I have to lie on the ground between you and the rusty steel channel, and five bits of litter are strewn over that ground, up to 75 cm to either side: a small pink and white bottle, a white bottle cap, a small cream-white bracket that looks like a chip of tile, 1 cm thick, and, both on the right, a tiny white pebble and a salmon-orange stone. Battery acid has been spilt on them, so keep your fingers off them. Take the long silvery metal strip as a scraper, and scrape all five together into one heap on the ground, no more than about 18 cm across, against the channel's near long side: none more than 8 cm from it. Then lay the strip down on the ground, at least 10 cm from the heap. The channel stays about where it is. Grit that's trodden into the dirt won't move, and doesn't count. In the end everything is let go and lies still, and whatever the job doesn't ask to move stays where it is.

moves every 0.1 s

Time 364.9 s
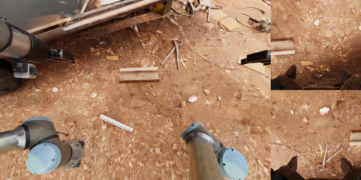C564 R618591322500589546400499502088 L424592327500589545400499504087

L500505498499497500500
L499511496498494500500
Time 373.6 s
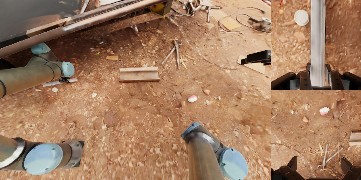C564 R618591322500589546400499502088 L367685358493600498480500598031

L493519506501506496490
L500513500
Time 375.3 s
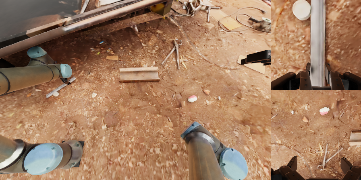C564 R618591322500589546400499502088 L363691358499600499429500570031

L496499497500473500490
L498499496500472500490
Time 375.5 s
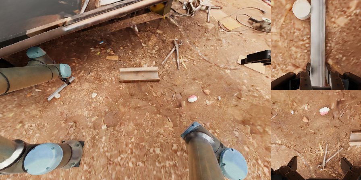C564 R618591322500589546400499502088 L363691357499600498417500556031

L502499494501473500490
L504499493501473500490
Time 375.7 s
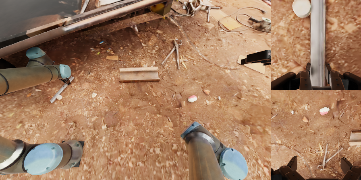C564 R618591322500589546400499502088 L363691356499600498411500545031

L510499492501475500490
L516499492500475500490
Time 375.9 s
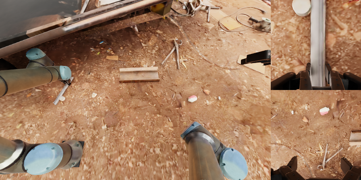C564 R618591322500589546400499502088 L364691355499600499404500529031

L525499492501479499490
L531499494501482499490
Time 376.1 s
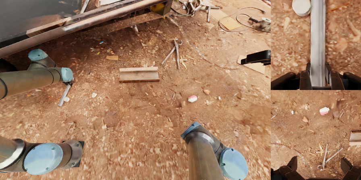C564 R618591322500589546400499502088 L369691353500600499401500512031

L537499496501488500490
L539499498500491500490
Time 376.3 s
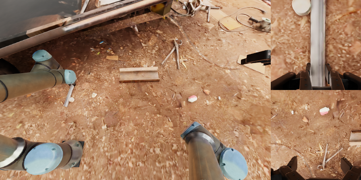C564 R618591322500589546400499502088 L376691352500600499400500504031

L541498499501496500490
L541498500501498500490
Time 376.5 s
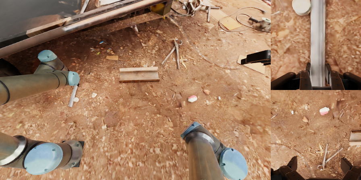C564 R618591322500589546400499502088 L381691352500600499400500502031

L542499500
L541499500
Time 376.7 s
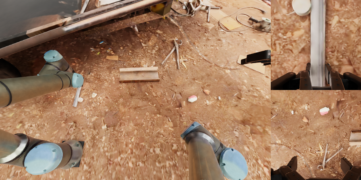C564 R618591322500589546400499502088 L391691352500600500400500502031

L541499500500502500490
L542499500501503500490
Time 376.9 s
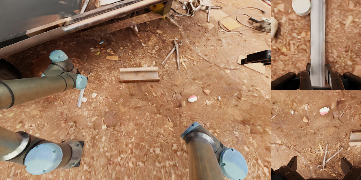C564 R618591322500589546400499502088 L399691352500600500400500503031

L542499499501504500490
L542499499501504500490
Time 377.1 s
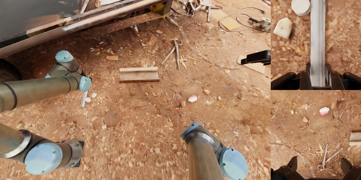C564 R618591322500589546400499502088 L406691352500600500400500505031

L541499499500504500490
L541499498500504500490
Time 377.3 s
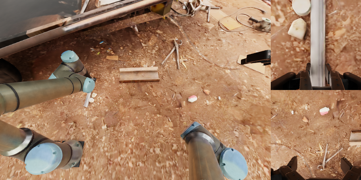C564 R618591322500589546400499502088 L414691351500600500400500508031

L541500497500504500490
L541500497501503500490
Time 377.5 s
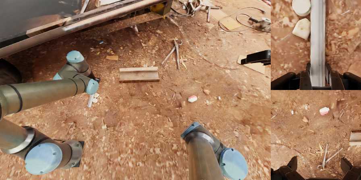C564 R618591322500589546400499502088 L421691351500600500401500510031

L542500496
L542499496
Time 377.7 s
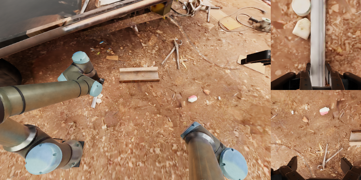C564 R618591322500589546400499502088 L429691350500600501401500511031

L542500494
L541500494
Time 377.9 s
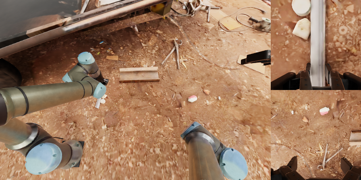C564 R618591322500589546400499502088 L437691349500600501401500511031

L540500493500497500490
L540500494500494500490
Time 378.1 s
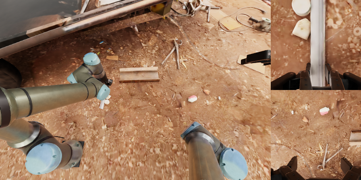C564 R618591322500589546400499502088 L442691348500600501401500510031

L538500494501490500490
L537500494501489500490
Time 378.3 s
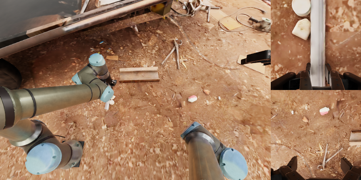C564 R618591322500589546400499502088 L451691346500600502400500502031

L531500495501487500490
L526500496500487500490
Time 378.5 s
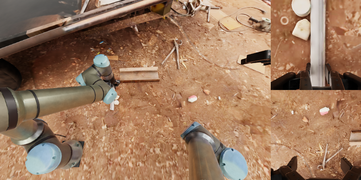C564 R618591322500589546400499502088 L457691345500600502400500494031

L516500498500489500490
L511500499500492500490
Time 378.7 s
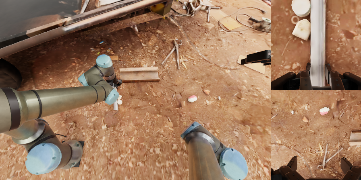C564 R618591322500589546400499502088 L459691345500600502401500487031

L505500499500496500490
L503500499
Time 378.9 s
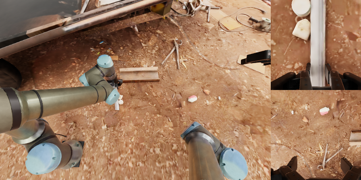C564 R618591322500589546400499502088 L460691345500600502401500485031

hold
hold
L503500500500498500490
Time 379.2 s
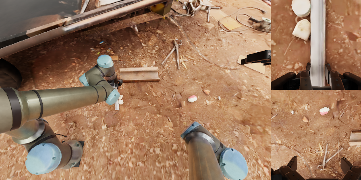C564 R618591322500589546400499502088 L460691345500600502401500485031

L504500500500495500490
L508500500501490500490
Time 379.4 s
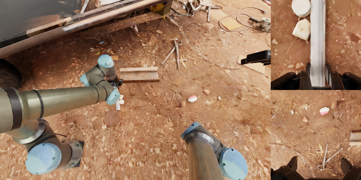C564 R618591322500589546400499502088 L461691345500600502402500481031

L511500500501486500490
L515500500501481500490
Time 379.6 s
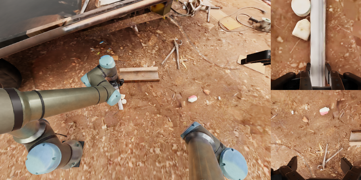C564 R618591322500589546400499502088 L463691345500600503403500474031

L515500500500479500490
L514500499500478501490
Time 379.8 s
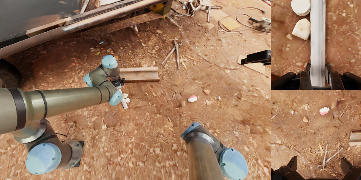C564 R618591322500589546400499502088 L465691345499600503408500461031

L513500500500478501490
L512500500500477500490
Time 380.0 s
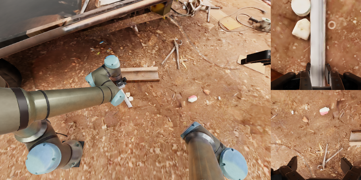C564 R618591322500589546400499502088 L468691345498600502416500445031

L512500500500477500490
L511500499500477500490
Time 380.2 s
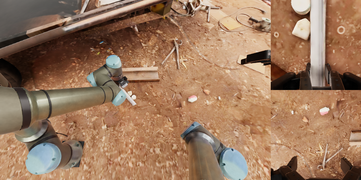C564 R618591322500589546400499502088 L470691344498600502425500434031

L511500499500477500490
L509500499500476500490
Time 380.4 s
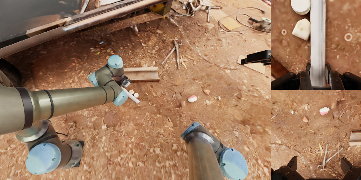C564 R618591322500589546400499502088 L472691344498600502436500423031

L510500498500476500490
L509500498500476500490
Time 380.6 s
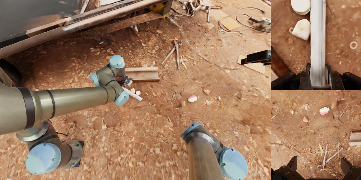C564 R618591322500589546400499502088 L474690344497600501449500414031

L509501498500477500490
L508500498500478501490
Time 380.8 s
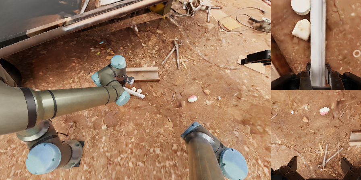C564 R618591322500589546400499502088 L475691344497600501462500407031

L508500497500480501490
L507500497500482500490
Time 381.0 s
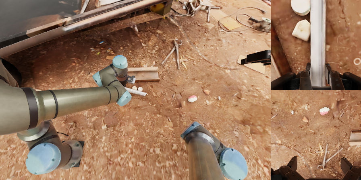C564 R618591322500589546400499502088 L477690343496600501472500404031

L506501498500484500490
L506500498500485500490
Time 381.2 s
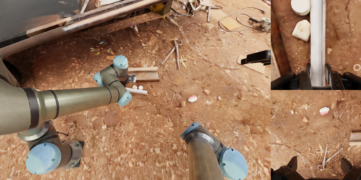C564 R618591322500589546400499502088 L478691343497600500482500402031

L506500498500487500490
L505500499500488500490
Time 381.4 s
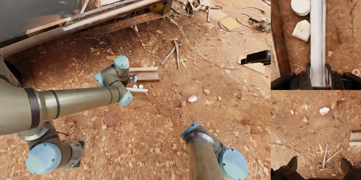C564 R618591322500589546400499502088 L479690342496600500491500400031

L505500499500490500490
L504500499500491500490
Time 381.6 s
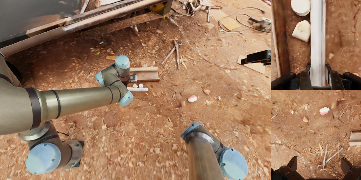C564 R618591322500589546400499502088 L480690342496600500499500400031

L504500499500493500490
L503501500500496500490
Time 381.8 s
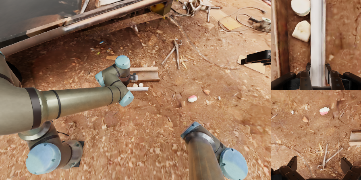C564 R618591322500589546400499502088 L480690342496600500504500400031

hold
hold
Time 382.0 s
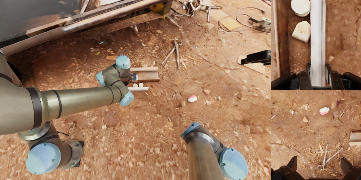C564 R618591322500589546400499502088 L480691342496600500504500400031

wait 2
L500499494
L501498488500500499490
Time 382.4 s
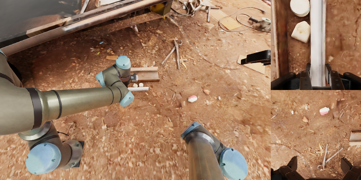C564 R618591322500589546400499502088 L480691342496600500504500400031

L501497475
L502496468
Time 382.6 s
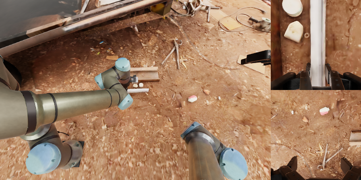C564 R618591322500589546400499502088 L481690336497600500504500400031

L501499472
L501502481
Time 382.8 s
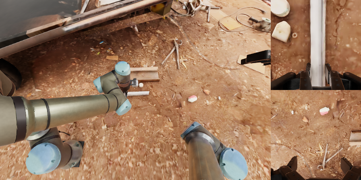C564 R618591322500589546400499502088 L481690331497600500504500400031

L501503492500500499517
L501500496500500499517
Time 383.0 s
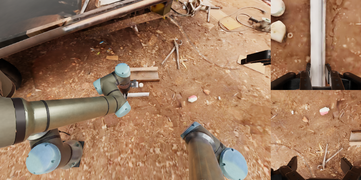C564 R618591322500589546400499502088 L481691330497600500504500400031

L500498500500500499517
L499499500500500500511
